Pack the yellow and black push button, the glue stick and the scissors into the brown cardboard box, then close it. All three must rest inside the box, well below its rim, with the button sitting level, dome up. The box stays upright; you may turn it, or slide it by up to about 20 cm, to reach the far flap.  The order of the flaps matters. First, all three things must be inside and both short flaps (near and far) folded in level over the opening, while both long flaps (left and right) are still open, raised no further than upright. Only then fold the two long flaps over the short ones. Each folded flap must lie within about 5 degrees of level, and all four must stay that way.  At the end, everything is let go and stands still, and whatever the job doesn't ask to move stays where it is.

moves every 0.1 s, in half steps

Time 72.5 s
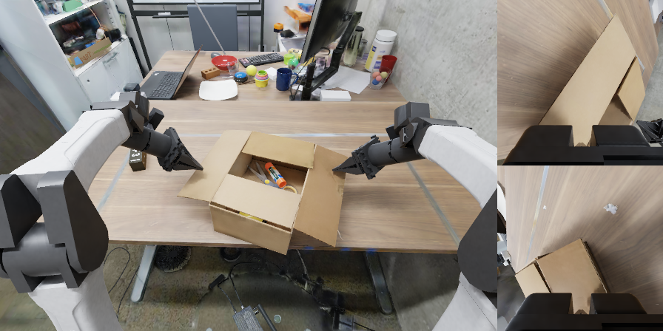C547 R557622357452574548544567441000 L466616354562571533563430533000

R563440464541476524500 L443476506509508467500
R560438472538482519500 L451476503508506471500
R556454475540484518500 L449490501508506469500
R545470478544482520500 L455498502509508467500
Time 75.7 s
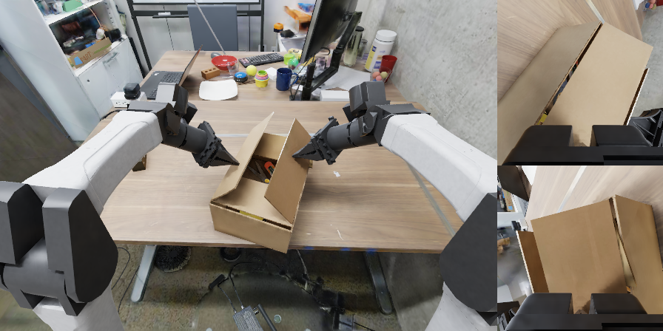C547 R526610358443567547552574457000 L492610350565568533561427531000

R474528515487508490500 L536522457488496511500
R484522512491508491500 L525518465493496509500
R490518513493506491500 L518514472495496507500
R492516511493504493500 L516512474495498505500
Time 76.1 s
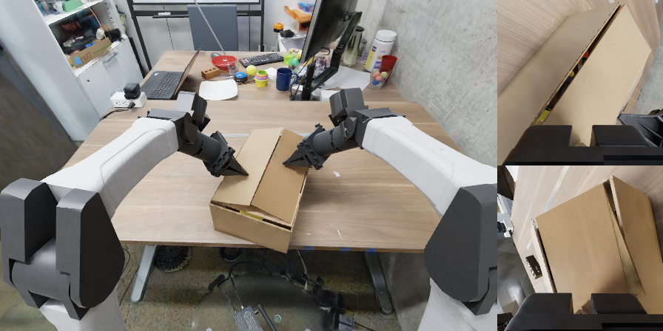C547 R522617359448573544555568452000 L497616347560574531565433535000

R496506512497504495500 L509504475
R501500510 L505506476
R505496511498504498500 L503510476
R505500511 L501512476496500499500
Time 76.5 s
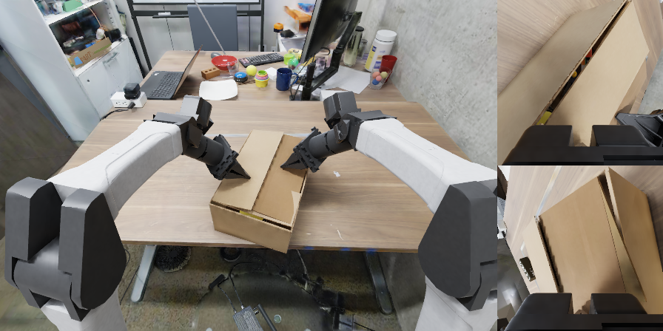C547 R521620359450575543557566451000 L498618347559575531566434535000

R505504511 L501510476
R505508511 L503508476496502499500
R505510511498502500500 L503510476
R505510511 L503506476496502499500
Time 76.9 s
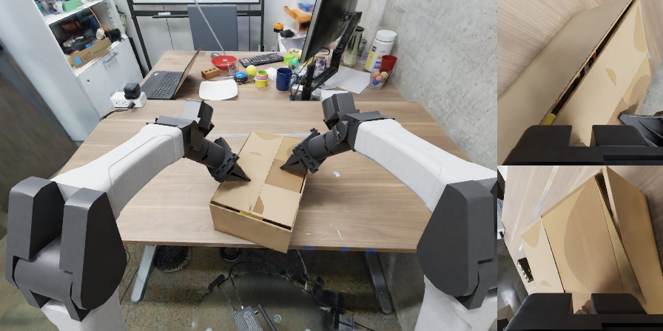C547 R521621359450575543557566451000 L498620347558576531567434536000

R505508511 L503504476
R505508511 L503504476
R505508509 L503504476
R505508511 L503504476
R503508508 L503504476
R505508509 L501504478
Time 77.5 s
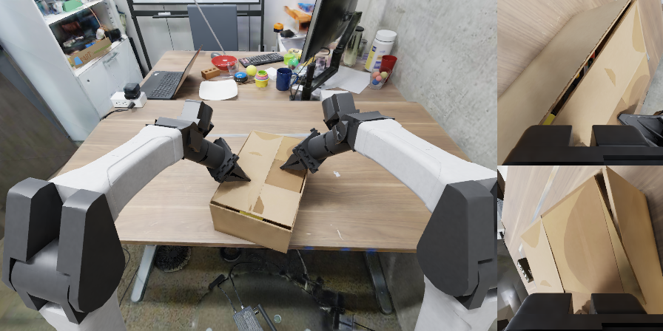C547 R521621359450575543557566450000 L498620347558575532566434535000

R503508508 L503504478494502501500
R503506508 L503504478492502501500
R503506508 L501504478492502501500
R503506508 L501504478492504501500
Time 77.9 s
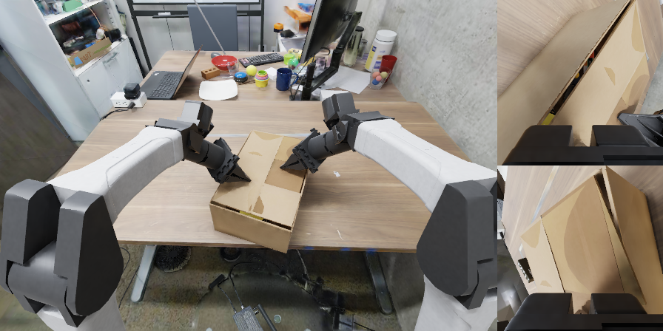C547 R520621359450575543557566450000 L498620347558575533566434535000

R505508509 L500504482492504501500
R505506507 L498504484492504501500
R503506505 L498504484492502501500
R504506503 L500504484492502501500
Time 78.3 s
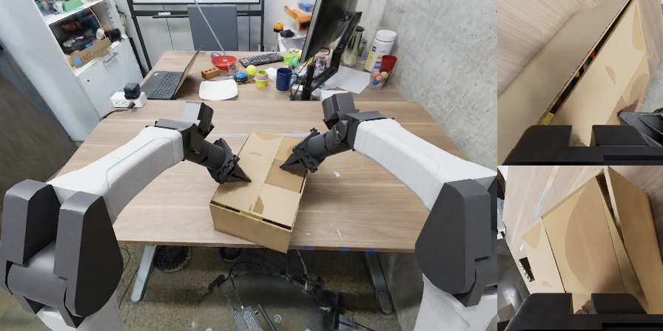C547 R520621359449575542556566450000 L498620346558575532566434535000

R504506503 L500504486494502501500
R504506503 L500504488494502499500
R504506503 L499504490
R504506503 L499502492
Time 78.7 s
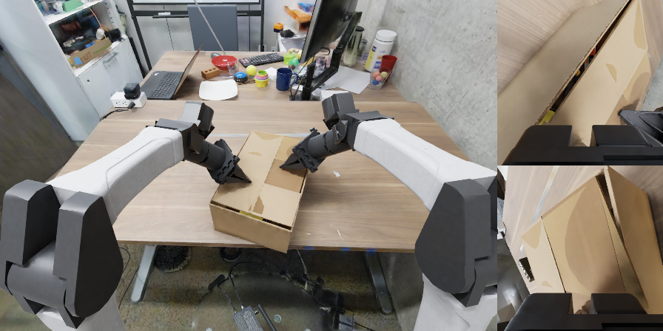C547 R520621359449575542556566450000 L498620346558575531566434536000

R504506503 L499502494
R504506503 L499502494
R504506503 L499502496
R504506503
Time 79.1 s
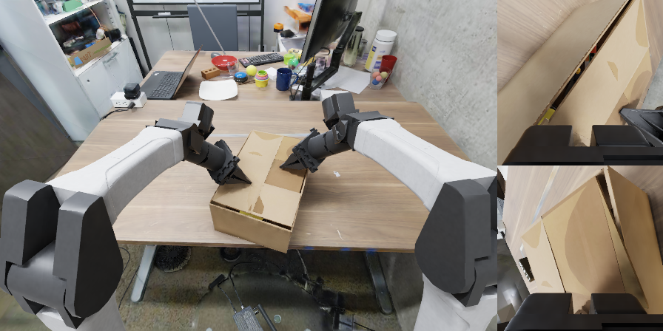C547 R520621359449575542556566450000 L498620345558575530566434536000

R504506503
R504506503
R504506503
R504506503
R504506503
R504506503
R504506503 L498502502
R504506503
R521462495498502498540 L483460494500500502540
R536420485498502498540 L466416485500500502540
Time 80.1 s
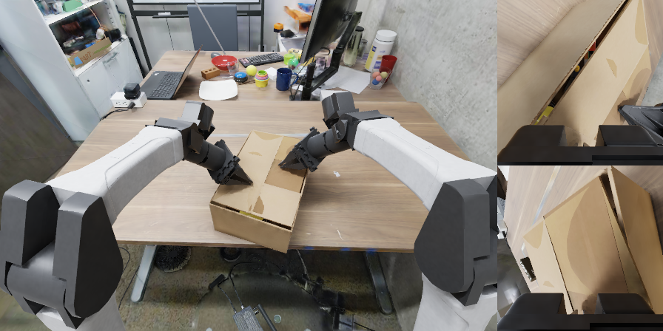C547 R520619360449575543556567450018 L499619343559576527566435536017

R569396469499502496540 L431392474500498502540
R602384449499500496540 L402380477506496501540
R624380438498500498527 L381368488516496498528
R585394437502496500517 L412388506525496495518
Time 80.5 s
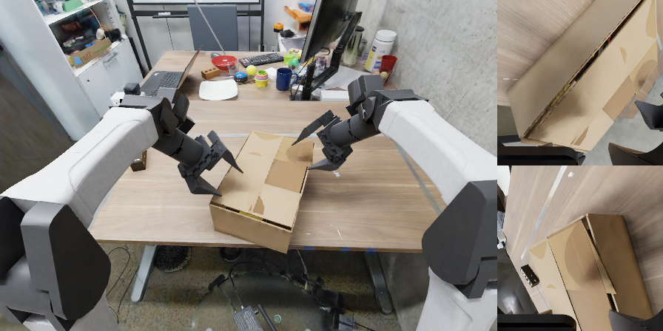C547 R536611360454578543555562445074 L485608336557580519568441544074

R575382427506490503500 L417388505529500496500
R572372419507486505500 L413392498529502496500
R547378426509486507500 L432406509529502496500
R566374428511488508500 L416404511529500498500
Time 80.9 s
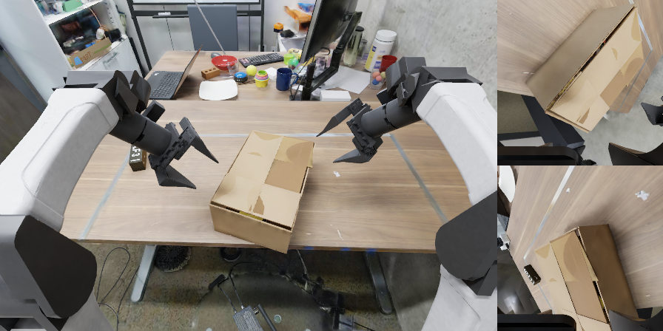C547 R548601356455578543556562445074 L473596331558579520567439544074

R539410433505488507500 L444432514526500500500
R514426439505488507500 L465448521526502500500
R494452453503488506500 L483474524520500501500
R486464458501490506500 L486482526518498500500
